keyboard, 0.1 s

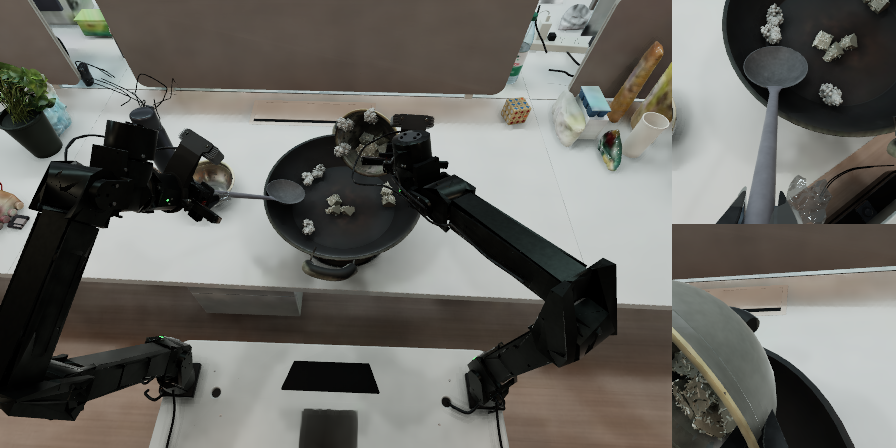R 119 603 596, -4 40 91, 99 11 0, 5. L -224 544 430, 40 75 53, 78 2 -62, 15. Camera 855, -1 83 56, 100 2 0

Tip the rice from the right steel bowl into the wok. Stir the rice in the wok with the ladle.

R> a1 r1 s3 i3 l2 x5 L> d1 s1 x15
